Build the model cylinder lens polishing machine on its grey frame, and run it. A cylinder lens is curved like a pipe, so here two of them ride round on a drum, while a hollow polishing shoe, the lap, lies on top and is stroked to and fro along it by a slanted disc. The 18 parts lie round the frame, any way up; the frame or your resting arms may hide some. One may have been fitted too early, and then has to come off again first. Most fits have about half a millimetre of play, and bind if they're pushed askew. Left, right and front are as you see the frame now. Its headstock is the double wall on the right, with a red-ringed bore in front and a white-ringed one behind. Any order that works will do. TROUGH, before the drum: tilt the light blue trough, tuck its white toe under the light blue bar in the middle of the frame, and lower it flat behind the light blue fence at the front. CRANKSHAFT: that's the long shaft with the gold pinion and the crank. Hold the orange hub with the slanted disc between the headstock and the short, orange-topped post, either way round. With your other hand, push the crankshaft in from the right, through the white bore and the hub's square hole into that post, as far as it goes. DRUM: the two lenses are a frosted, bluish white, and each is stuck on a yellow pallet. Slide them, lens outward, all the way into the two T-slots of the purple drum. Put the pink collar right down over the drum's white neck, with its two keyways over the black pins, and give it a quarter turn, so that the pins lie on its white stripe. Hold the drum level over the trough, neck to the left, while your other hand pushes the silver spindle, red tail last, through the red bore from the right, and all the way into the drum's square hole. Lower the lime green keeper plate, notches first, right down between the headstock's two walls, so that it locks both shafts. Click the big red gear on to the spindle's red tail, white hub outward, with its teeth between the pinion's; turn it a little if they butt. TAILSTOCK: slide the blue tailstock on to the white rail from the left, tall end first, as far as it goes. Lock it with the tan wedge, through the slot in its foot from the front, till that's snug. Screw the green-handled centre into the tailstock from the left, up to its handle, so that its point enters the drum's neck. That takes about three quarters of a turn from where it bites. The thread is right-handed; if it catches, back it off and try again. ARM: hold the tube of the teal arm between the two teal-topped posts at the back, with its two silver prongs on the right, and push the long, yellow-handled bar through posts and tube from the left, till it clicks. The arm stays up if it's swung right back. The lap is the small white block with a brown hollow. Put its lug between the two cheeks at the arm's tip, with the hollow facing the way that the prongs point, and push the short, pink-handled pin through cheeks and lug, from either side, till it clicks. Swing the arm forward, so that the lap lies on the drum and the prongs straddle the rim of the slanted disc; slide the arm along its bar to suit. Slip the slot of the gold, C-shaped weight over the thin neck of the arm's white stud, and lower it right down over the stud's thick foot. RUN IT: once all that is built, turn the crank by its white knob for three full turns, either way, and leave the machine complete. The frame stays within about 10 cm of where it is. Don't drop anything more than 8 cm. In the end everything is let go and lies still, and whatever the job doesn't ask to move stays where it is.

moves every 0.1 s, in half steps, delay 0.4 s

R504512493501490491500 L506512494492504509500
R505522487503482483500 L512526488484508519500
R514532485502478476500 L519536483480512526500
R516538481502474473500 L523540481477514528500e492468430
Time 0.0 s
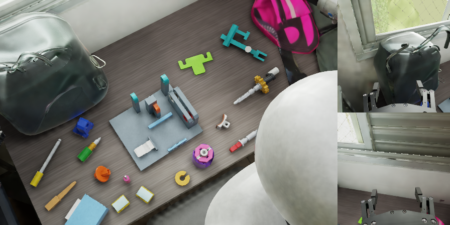C572 R562707407433527569572500570071e616733296 L399712313490530595599497512071e469726216

R517538482503474471500 L524542479477516528500e488460426
R516538481503474471500 L525544477474516529500
R516538481503472471500 L524544479477516528500
R516540481503472471500 L523540481478518529500
R516540481503472471500e573444517 L524542479478520529500e493460449
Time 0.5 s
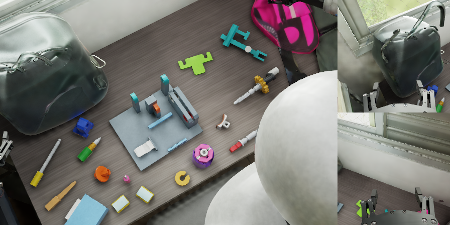C572 R564714403427538556556486582071e627729298 L403719309491542590598519501071e468722208

R515540479503472471500e575436518 L524542479479520527500e491456448
R518544478502474469500 L525544477478520526500
R514542476501472470500 L524544479478520526500
R514540480502472473500e551434528 L524540479479520527500
R516538481502472473500e553424529 L524540479480522526500
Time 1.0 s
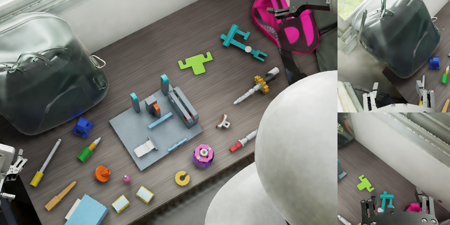C572 R567724397426556538526472592071e644717303 L409731304491558581587544478071e467714196

R519542479502472469500 L526542480479524525500e491464472
R516540477503472471500 L523542481479524525500e489462475
R515538479503472471500 L524542479479524525500
R514538480503472471500e529418538 L524540479481524524500
R513536482505472473500e529406542 L526540480480526523500
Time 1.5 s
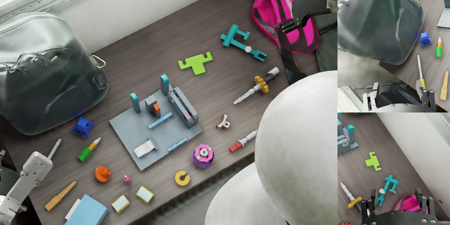C572 R570732392433571523498468595071e655702309 L413740299491568572571556457071e466707189

R519542479504472470500 L524542479481526521500
R519540476501472470500 L523540481481526521500
R517536480503472471500 L524542479479526520500
R516532484505472473500e495400553 L525540482479528520500
R515532486505472473500e486364556 L525540482481528521500
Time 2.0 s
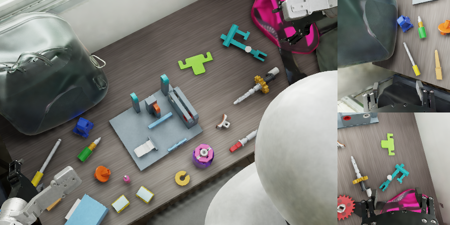C572 R573743386449586509465469588071e660683319 L419751294489579560543559431071e464699185

R522534483504472470500 L523542481480530518500
R517552466499466467500e433350579 L526542480479530516500
R522550466500466465500e427388569 L520542482478528517500
R525536482505470468500 L522542483478530517500
R516538477503470471500 L522542483479530516500
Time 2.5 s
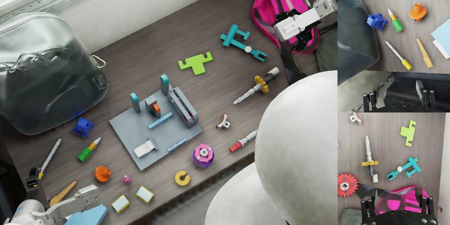C572 R576749383464593504443475578071e657664330 L424760289487586550516551416071e460694184

R515538474503470471500 L522540483480530514500
R513534478502472473500e462502533 L522540483479530513500
R510530478501476478500e473516526 L519540483478532515500
R506522482499488490500 L515542486478532515500
R503510490498496496500 L515542486479530513500
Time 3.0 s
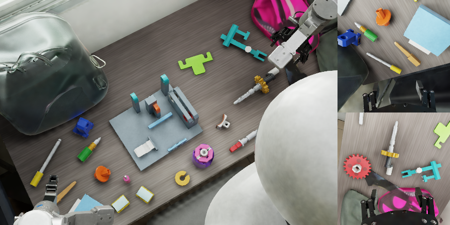C572 R581759377493600500418494557071e643645343 L429771284485592535484533407071e453687187

L507524492487518506500
Re517528494 L505520496490514506500
Re523534493 L503524495487516506500
R500504496 L510526494488516505500
L503514499493510505500
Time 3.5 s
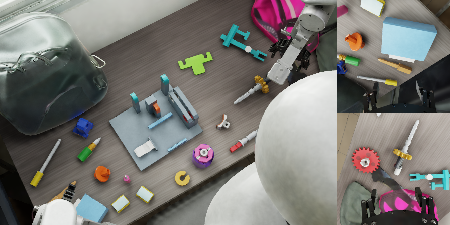C572 R582763374500600500413500550071e639646347 L432780281482595524461516409071e447685193

L503514499494508503500
L502514501495508501500
Re516524493 L501514498496508502500
Re516524493 L499514497495506504500
R500502496 L501514498495506501500
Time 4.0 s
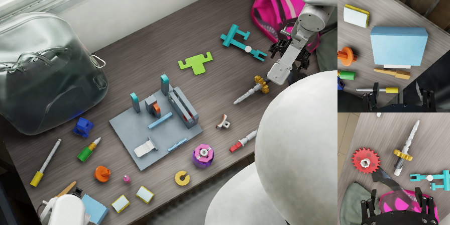C572 R581763374500600500413500550071e641649346 L433785279480596517450505413071e447690195

L502514501495506501500
L500508500
L502504501
hold
hold
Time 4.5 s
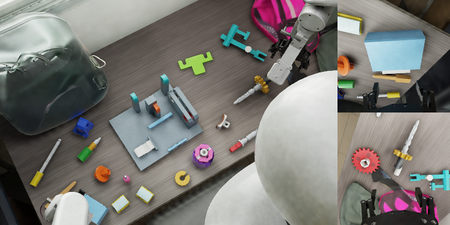C572 R582763374500600499413500550071e643652346 L433788279479597514445500417071e448693196

hold
hold
L496518502
L495532504500496500500
L497534505
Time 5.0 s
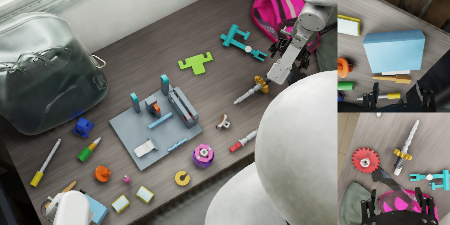C572 R582763374500600500413500550071e643652345 L433789279479597514445500417071e448695197

L497522505
L497518505
L497516505
L498516503
L498514503
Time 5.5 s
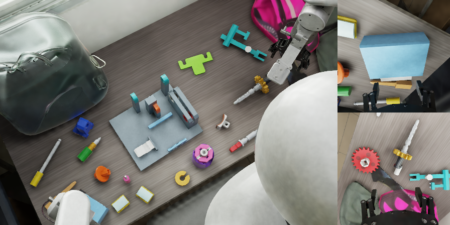C572 R582763374500600500413500550071e643652345 L432794279478597513446500416071e450699198

L499512502
L498512503
L496514502
L499510502
hold
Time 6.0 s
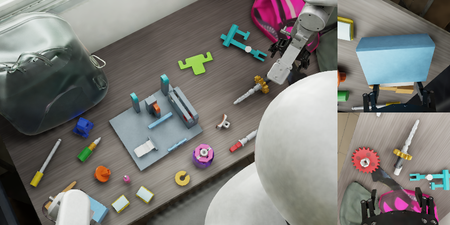C572 R582763374500600500413500550071e643652345 L432798280479597514446500416071e451702200

hold
hold
hold
L500500500502500501460
L500500500502500501460
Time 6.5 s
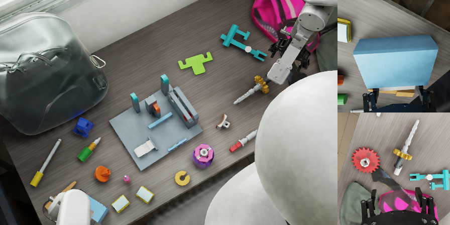C572 R582763374500600500413500550071e643652345 L431800280479597514446500416071e451703200

L500500500500498500460
L500500500500500500460
L500498500500500500460
hold
hold
hold
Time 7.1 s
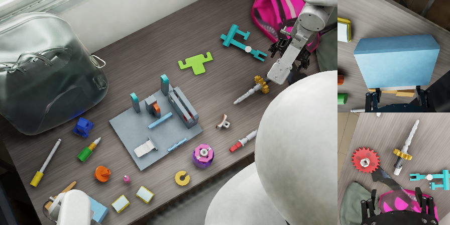C572 R582763374500600500413500550071e643652345 L431800280478597514446500416062e451702200

hold
L500470500
L500442500
L513438517509502489490
L530448527517502475490
L539456532520502470490
L543460534520504470490
L548466537521504468490
L547468539521502468490
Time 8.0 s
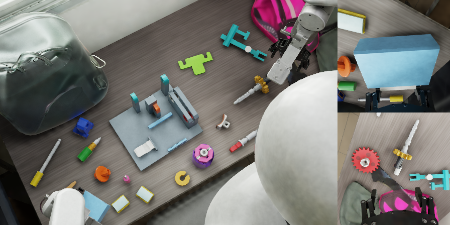C572 R582763374500600500413500550071e643652345 L435789283488597520447511416062e449696198

L547472539519502467490
L548472540522502466490
L549472543522502466490
L550474541520502465490
L551474544522502466490
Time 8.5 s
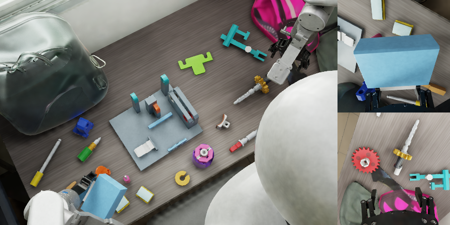C572 R582763374500600500413500550071e643652345 L448780293517591537452541423062e447692196

L553476545522502466490
L555476544522502466490
L554476546523502465490
L554476546521502464490
L553476547520500465490e511538529
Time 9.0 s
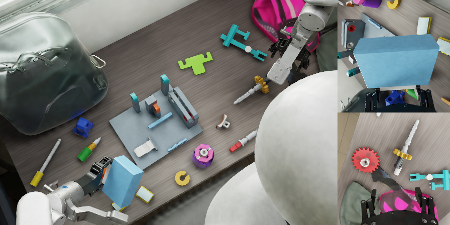C572 R582763374500600500413500550071e643652345 L462773304544573553467568434062e450699198

L553476547522502466490e510536531
L554478543522504466490
L555478544521502464490
L554476546521502464490
L554478546522502466490e520538549
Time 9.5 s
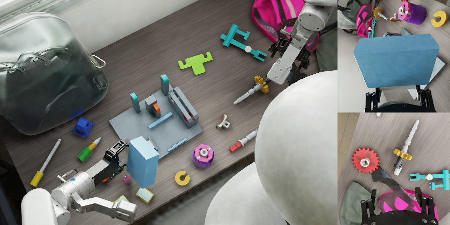C572 R582763374500600500413500550071e643652345 L476766315563544563489586450062e455710204

L554478546522502466490e515532550
L534490525511502481490
L530490524510502483490
L529486526511502481490
L532484528512502479490e504514537
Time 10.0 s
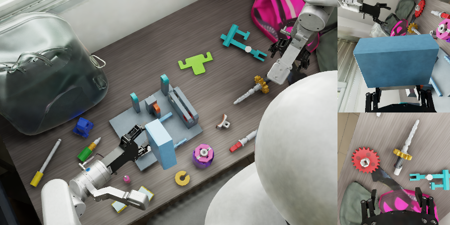C572 R582763374500600500413500550071e643652345 L489760326573510567516593468062e461720214

L521490519508502486490e491500527
L517496515506502490490
L515494514506500490490
L516494512505500491490e490498517
L513494510504500493490e478490517
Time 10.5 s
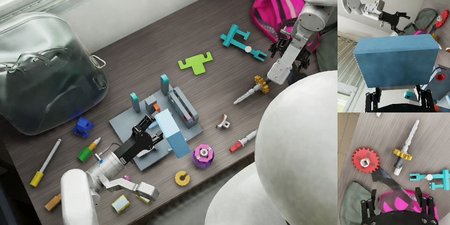C572 R582763374500600500413500550071e643652345 L496757331575492566530592476062e463724222

L510498506503502495490
L509496508504502493490
L511496509504502493490
L509496508503500495490e481490517
L507498504e477486512
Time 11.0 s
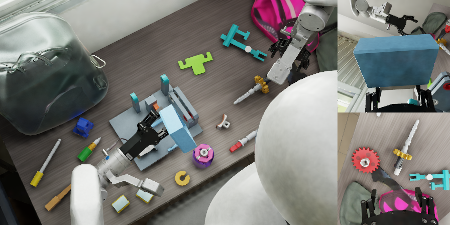C572 R582763374500600500413500550071e643652345 L499755333574485566536591480062e461724226

hold
hold
hold
hold
hold
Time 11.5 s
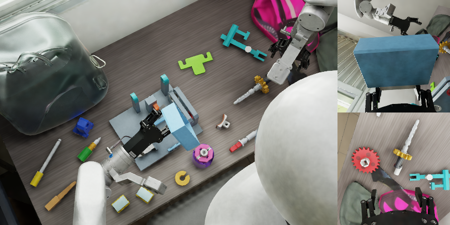C572 R582763374500600500413500550071e643652345 L501755334574481565539590481062e460723229

hold
R505502499500504500500e504500498
R517506491494512503500e516504489
R529510478486522508500e532512473
R536516466479534516500e549520457
R528520449475544523500e558532444
R510524436470550531500e562548434
R478524422463552539500e557568427
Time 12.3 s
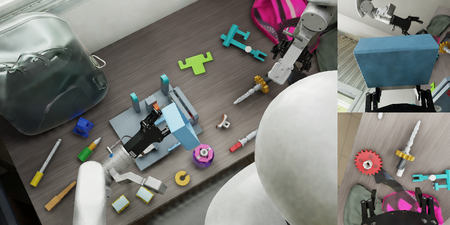C572 R585764371497600495418501557071e646654342 L501755335574481565539590482062e460723229

R442518417460552548500e549586424
R417518400454550552500e536600423
R362498403451548564500e516618433
R333470425454540566500e496624444
R327452431455532564500e478622455
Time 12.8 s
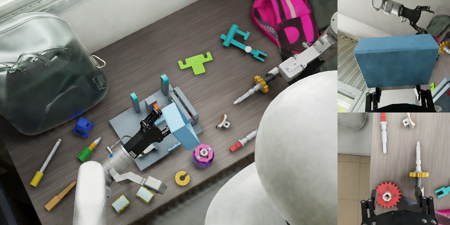C572 R585770353465590474447504585071e658667328 L501755335574481565539590482062e460723229

R325434435456526563500e464616467
R337424442459518557500e453606477
R358420449465510549500e448592486
R383424459471506541500e450574494
R413438470479504532500e460552497
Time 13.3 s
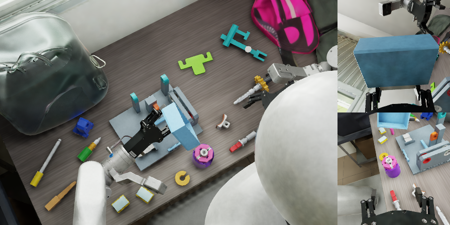C572 R546763330416541464471523593071e658693315 L501755335574481565539590482062e460723229

R449462484487502518500e475530499
R479484497496502507500e488512500
R495498501
hold
hold
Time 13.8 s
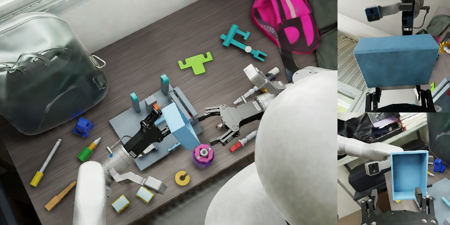C572 R521746320407504463466534588071e649710312 L501755335574481565539590482062e460723229

hold
R488502493500500500460
R475502488500500500460
R470498485500500500460
R473496487500500500476
R478498490500500500488
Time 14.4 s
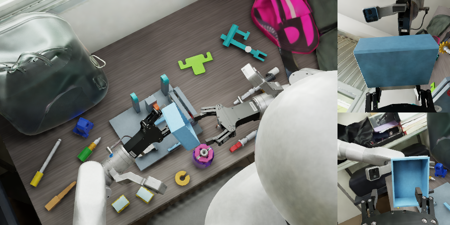C572 R520746320407504464467534588060e647712311 L501755335574481565539590482062e460723229

R485498494
R487498495
R486500496
R486500496
R486500496
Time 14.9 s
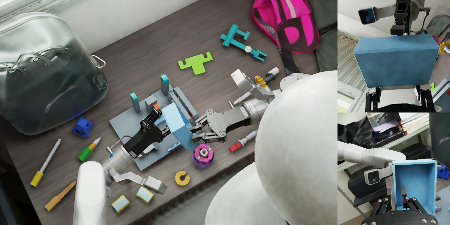C572 R514746317407504464467534588018e644715311 L501755335574481565539590482062e460723229

R488502497
R494502499
hold
hold
hold
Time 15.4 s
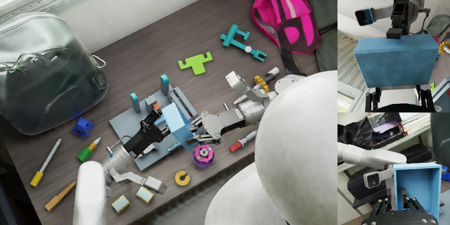C572 R511746316407504464467534588018e643716310 L501755335574481565539590482062e460723229

hold
R499502502500500500482
R500502500500500500482
R500500500500500500491
hold
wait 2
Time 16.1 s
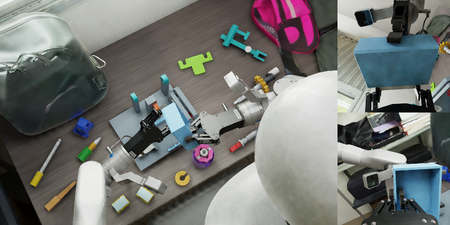C572 R510746315407504463467534588003e642717310 L501755335573481565539590482062e460723229

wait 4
L500500500500500500514
L500498500500500500508
L500498500500500500507
Le488492505
Le488492505
hold
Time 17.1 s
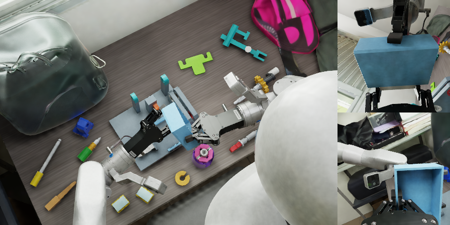C572 R510746316407504464467534588003e642717310 L501755335573481565540590482067e459723229

hold
hold
R498512499503490495497 L483506485
R496524502507480488497 L466510471
R492536509513474482497 L453514466
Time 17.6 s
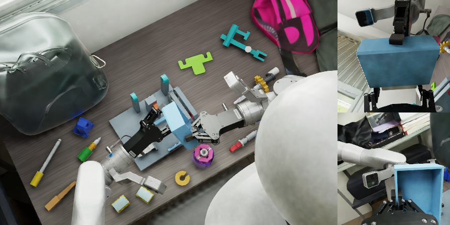C572 R510747316407504464467534588003e641717312 L501754335574481565539590482069e458722229

R492542518515474479497 L450510466e465472496
R493546524517476475497 L454508475505504515500e456462509
R489532515515474479497 L462520482507510532500
R488530509515474479497 L455514494509510536500
R487530511518476478497 L454514496509510536500
R488530509518476478497 L452514499511510537500
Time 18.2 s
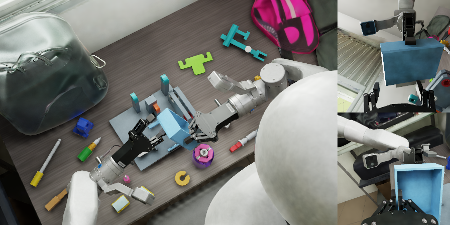C572 R510756317419522446454534582003e634718321 L492757327575483563536592482070e453718228

R488530509518476478497 L452514499510510538500e463460520
R488530509520478477497 L451514501510510538500e466458519
R488530509521480475497e448476553 L452512499510512538500
R488530509521484475497e447472550 L454512503511510537500
R489532515524484475497 L451512504511510537500
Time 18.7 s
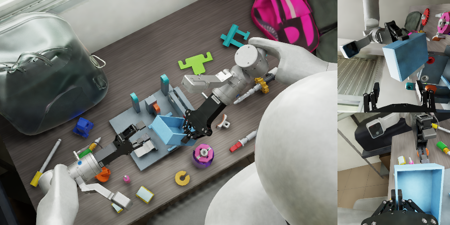C572 R509766319442549435444534576003e621716334 L481762325584506554500599490070e445710232

R488532512526486476497 L451514504509510536500
R489530507526486476497 L452512507511510537500
R489532507526490476497 L453514505511510537500
R489532507528492477497e443474529 L455512506511512537500
R489532507529494478497e444472525 L455512506509512536500e484470511
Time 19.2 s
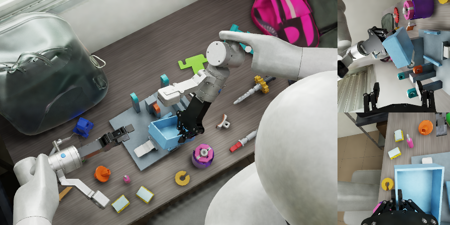C572 R507775321462570440442533575003e609712343 L472765325584527547470595499070e440703235

R491532511531494479497 L456512509511512537500
R489530510527496481497 L455516506511512537500
R490528506525498482497 L457514507512512535500
R494514503515500490497 L457516507509512536500
R495502497 L457514510509510536500
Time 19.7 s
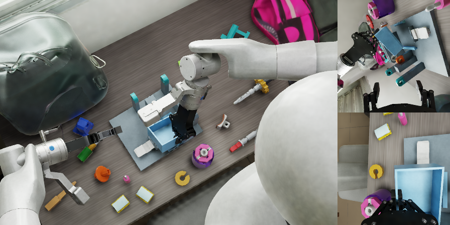C572 R506784324483589458445527579003e597708348 L461770327576550542441580512070e437698237

L459514511511510537500
Re498488508 L458516508511512537500
Re498488508 L461518507509512536500
R501500505 L462518510510512534500
L463520511510512534500
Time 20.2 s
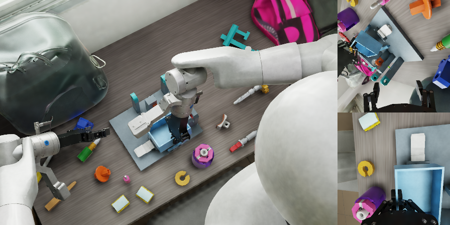C572 R505788325490594467447523582003e589707348 L450775329561568540421556525070e435694238

L463522511509512536500
L479512504507508520500
L485512505504506516500e493482505
L479518504506506522500e491480507
L483514506506508522500
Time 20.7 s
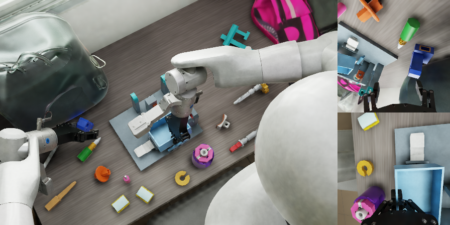C572 R505788325490594468447523582003e589706349 L441780332541582541411525538070e434692237

L487508502502506513500
L494508503502504508500
L493510505504502509500
L494514503502502508500e497488510
L497514501502504508500e495484513
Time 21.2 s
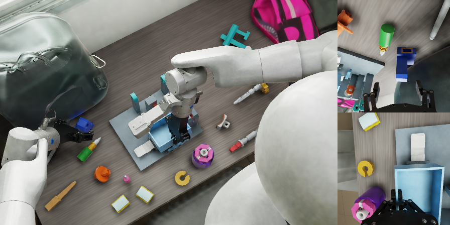C572 R505788325490594468447523582003e589706349 L437784333530585543410510543070e433689238

Re497490505 L494510503502504508500
Re496490507 L495508504500504507500
L496506502
L496502500
L495502497
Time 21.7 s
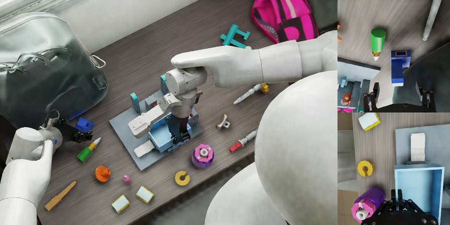C572 R505788324490594467447523582003e589706349 L436787335525586544411502546070e433688240

L495500497
L495500497
hold
hold
hold
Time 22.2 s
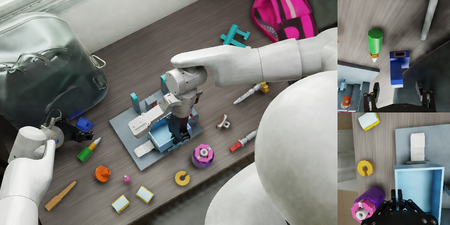C572 R505788325490594467447523582003e589705350 L436787335524587544412501547070e433688240

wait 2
R503510502
R504520505503498499497
R507522504
R503518502
R502516501
R502514501
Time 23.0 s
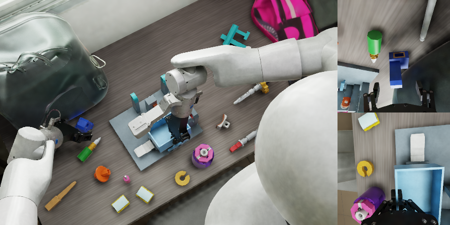C572 R506790325490594468447522582003e589705350 L435787335523587544412500547070e433688240

R500512500
R497512501
R495508504
R493504508
R497502505
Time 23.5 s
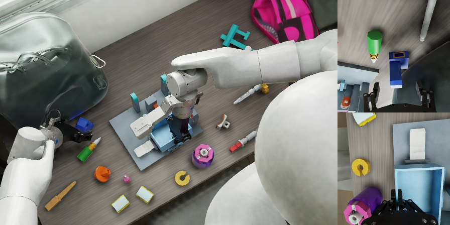C572 R506793326491594469446522582003e588706349 L435787335523587544412500547070e433688240

hold
hold
hold
R501504498503500502497
R499508497509500505497
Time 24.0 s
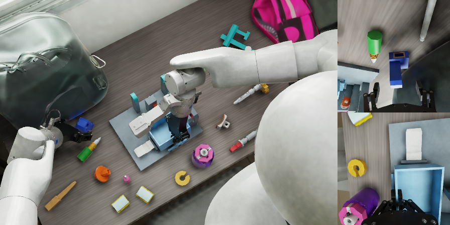C572 R505794327490595469446522582003e588706349 L435787335523587544412500547070e433688240

R503510495512500507497
R503510495514500508497
R502512497513500510497
R502512497513500510497
R504512498514502508497
R504512498514502508497
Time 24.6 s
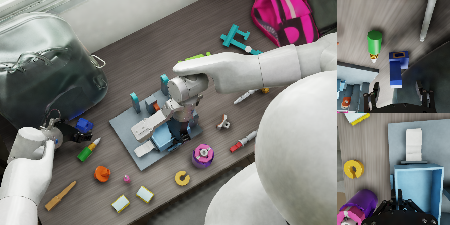C572 R505796327486596477445512583003e590708348 L435787335523587544412500547070e433688240

R502508497508500507497
R502502497
hold
hold
hold
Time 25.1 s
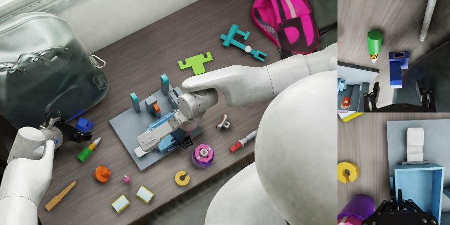C572 R506799326479597487445499583003e595711346 L435787335523587544412500547070e433688240

R500500500500500500514
R500500500500500500509
R500500500500500500506
hold
hold
hold
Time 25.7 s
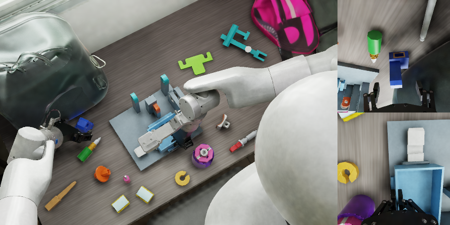C572 R506799326479597487445499583012e596712345 L435787335523587544412500547070e433688240

R505478503 L502496501493498505467
R510454506 L502490504483496509467
R516436516503496499500 L508486510480498511476
R521430519504492498500 L510486511480498511494
R517442519504492498500 L508488510485498510500e498474538
R524446523505492496500 L507494509489500507500e499474537
